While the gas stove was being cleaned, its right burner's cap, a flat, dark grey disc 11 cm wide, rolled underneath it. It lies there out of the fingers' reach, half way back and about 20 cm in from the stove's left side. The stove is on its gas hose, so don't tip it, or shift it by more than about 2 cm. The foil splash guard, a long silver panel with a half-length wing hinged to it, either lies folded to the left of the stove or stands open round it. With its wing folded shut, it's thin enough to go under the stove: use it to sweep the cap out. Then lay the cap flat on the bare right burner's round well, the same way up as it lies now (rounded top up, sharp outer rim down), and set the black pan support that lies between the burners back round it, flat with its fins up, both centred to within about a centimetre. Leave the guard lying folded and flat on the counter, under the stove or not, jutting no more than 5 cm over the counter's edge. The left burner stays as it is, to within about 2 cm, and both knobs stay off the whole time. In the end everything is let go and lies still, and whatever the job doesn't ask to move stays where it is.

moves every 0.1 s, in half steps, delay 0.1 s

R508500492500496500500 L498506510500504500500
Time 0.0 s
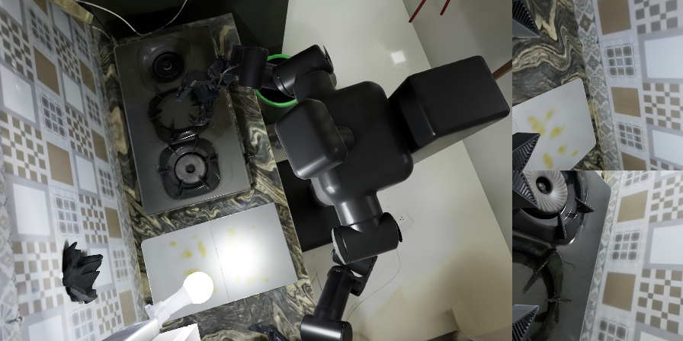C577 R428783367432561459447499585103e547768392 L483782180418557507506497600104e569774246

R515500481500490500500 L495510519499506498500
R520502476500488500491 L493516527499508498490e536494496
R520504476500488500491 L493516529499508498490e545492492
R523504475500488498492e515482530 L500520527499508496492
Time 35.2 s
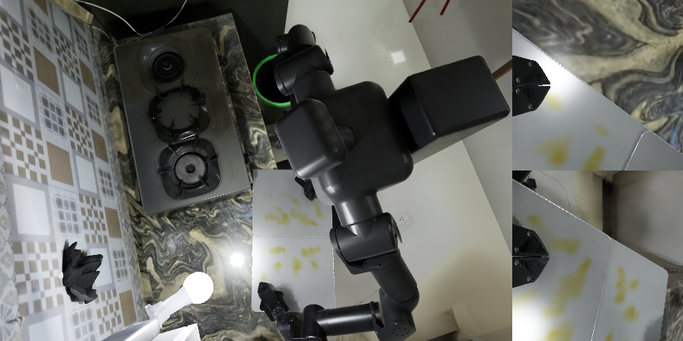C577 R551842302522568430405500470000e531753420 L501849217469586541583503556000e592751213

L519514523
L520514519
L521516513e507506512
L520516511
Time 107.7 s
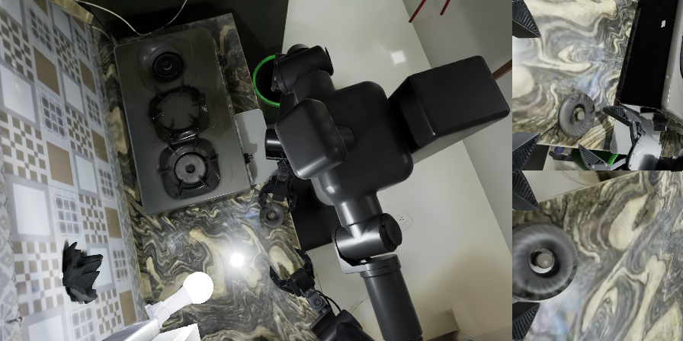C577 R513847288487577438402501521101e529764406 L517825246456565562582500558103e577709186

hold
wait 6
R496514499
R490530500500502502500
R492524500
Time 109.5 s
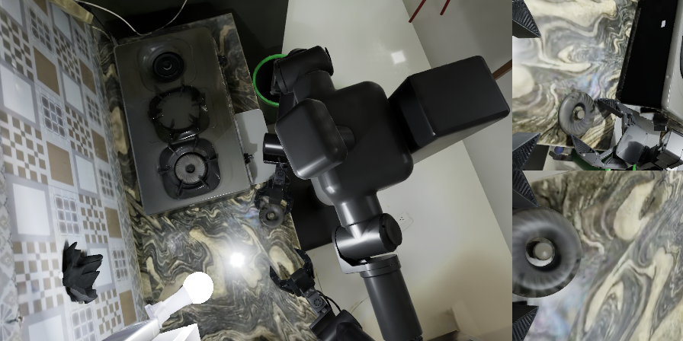C577 R509854286485577438403500522104e528767402 L517825246456565562582500558103e577709186

R503504488
R504504491
R505502495
R506502499
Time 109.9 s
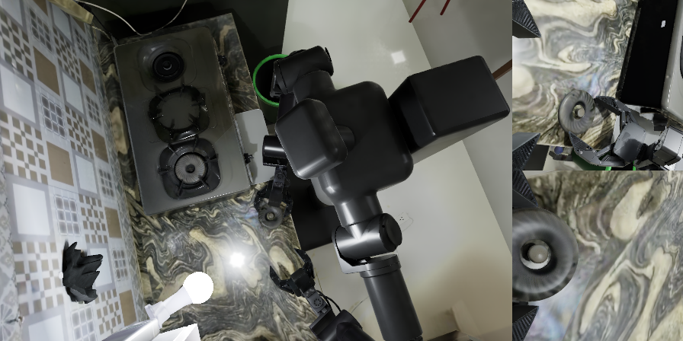C577 R509854284485577438403500523104e528768400 L517825246456565562582500558103e577709186

R506502499
R506502499
R506502499
R506502499
R504500499
R502500500
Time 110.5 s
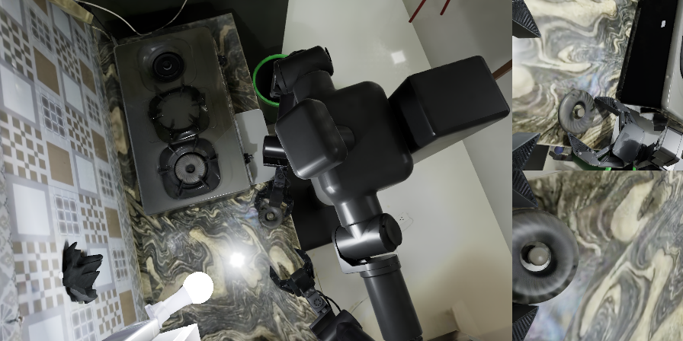C577 R509854284486577438402500522104e528768400 L517825246456565562582500558103e577709186

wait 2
R499500496
R498500491
R496500491
R497500495
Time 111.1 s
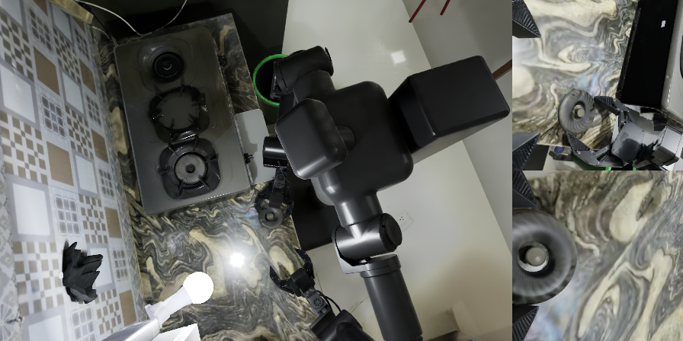C577 R509854283486577438402500522104e528768399 L517825246456565562582500558103e577709186

hold
hold
hold
R500500500500500502460
R500500500500500502460
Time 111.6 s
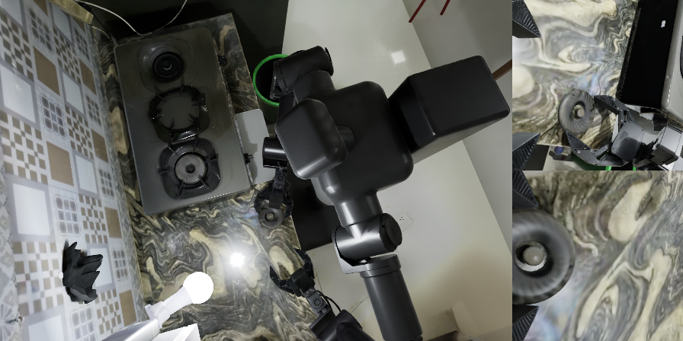C577 R509854283486577438402499522103e528768399 L517825246456565562582500558103e577709186

R500502502500502500460
R500502502500502500460
R500502502500500500460
hold
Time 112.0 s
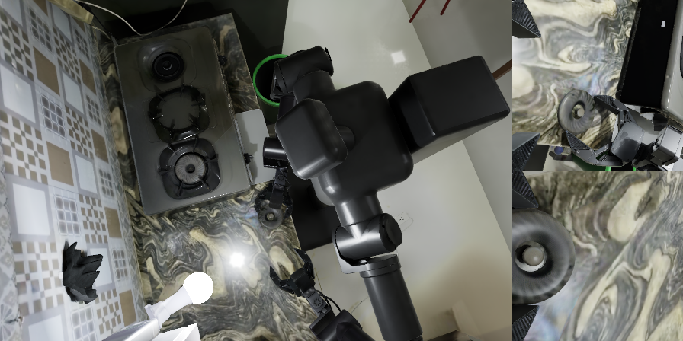C577 R509854282485577437403499522103e528768399 L517825246456565562582500558103e577709186

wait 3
R501488504
R502476509
R509456514
R512442519
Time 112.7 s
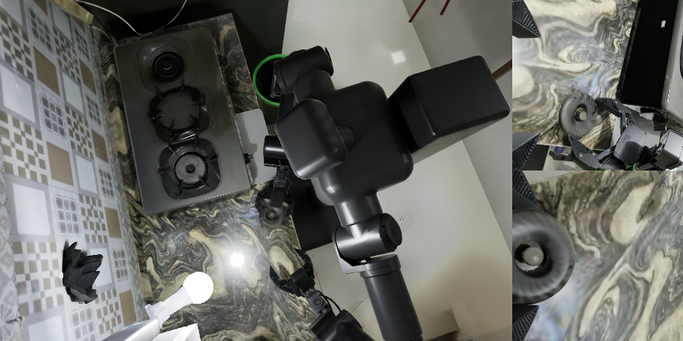C577 R510852285486577438402499522103e528767401 L517825246456565562582500558103e577709186

R507462512
R500484500
R495492497
R495492497
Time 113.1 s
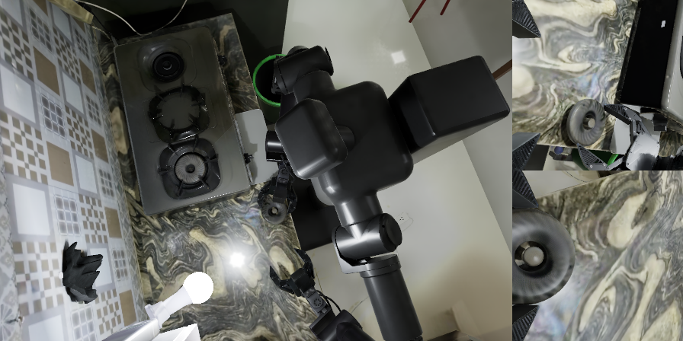C577 R512847287486577438402499522103e529765405 L517825246456565562582500558103e577709186

R495492497
R497496497
R497496497
hold
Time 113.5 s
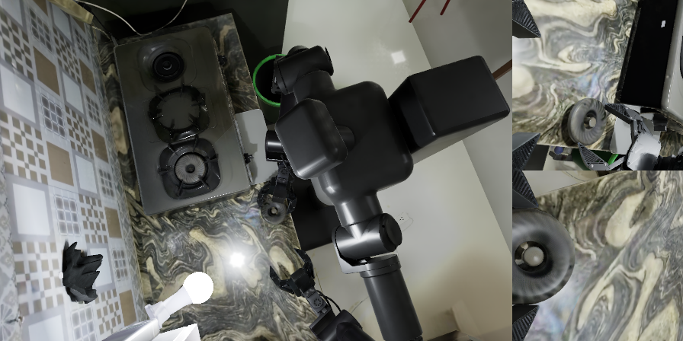C577 R512846287485577438402499522103e529765405 L517825246456565562582500558103e577709186

hold
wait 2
R503498513
R506494524
R511492548500502500490
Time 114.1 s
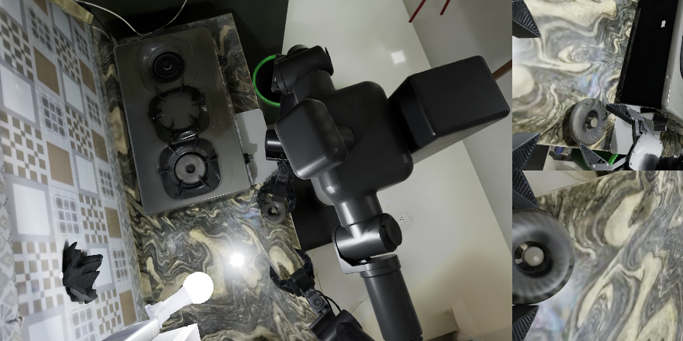C577 R512846288485577437402499522103e529764407 L517825246456565562582500558103e577709186

R514486563
R513492559
R513490557502502499490
R512486562500504500490
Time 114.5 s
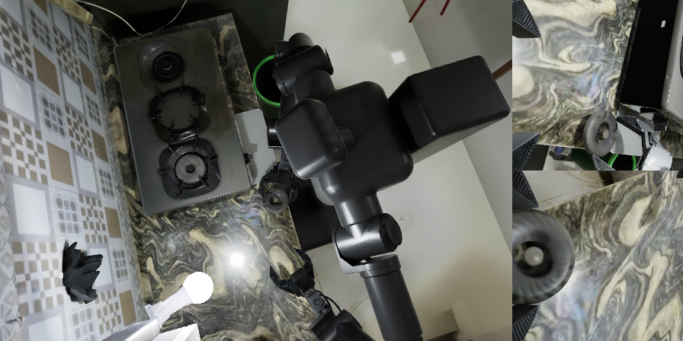C577 R513843299484577438403499523103e529757416 L517825246456565562582500558103e577709186

R516486572
R513494550
R507490549502504499490e508462533
R498480559500508500490e505448540
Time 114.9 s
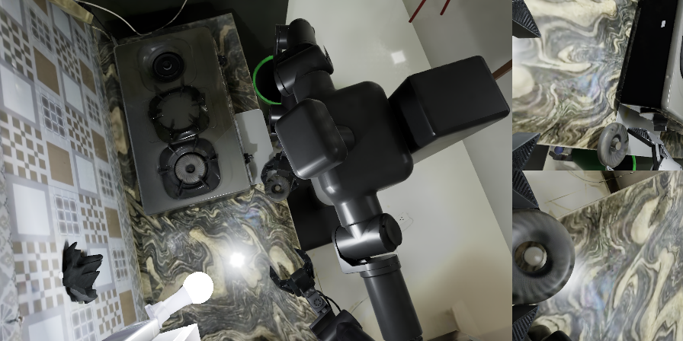C577 R515840310483576438403499525103e529748425 L517825246456565562582500558103e577709186

R501480574502508499490
R505490548
R496486542500504500490
R487476554500510500490
